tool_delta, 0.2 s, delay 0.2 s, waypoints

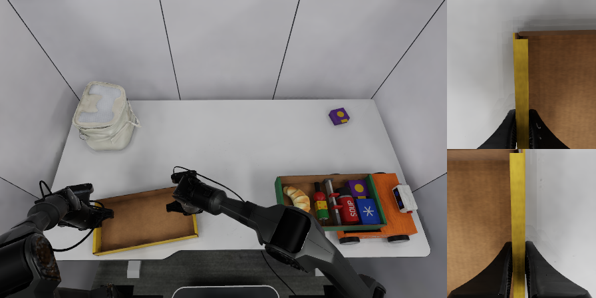R -92 828 249, -5 99 11, 98 3 18, 9. L -381 827 202, -1 100 4, 98 0 18, 9. Camera 856, 0 87 49, 100 0 0

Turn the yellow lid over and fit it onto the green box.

R497501499498499500491 L499502504499500500491
